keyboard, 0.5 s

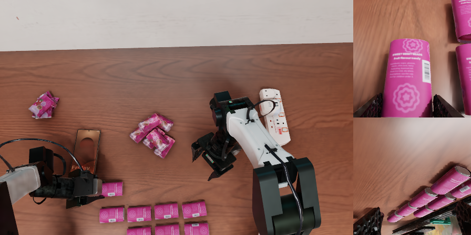R 79 824 222, -35 88 -31, 61 -3 -79, 69. L -223 892 171, 72 69 7, 8 1 -100, 42. Camera 920, 0 91 42, 100 0 0

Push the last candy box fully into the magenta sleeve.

R> r2 L> f4 x5
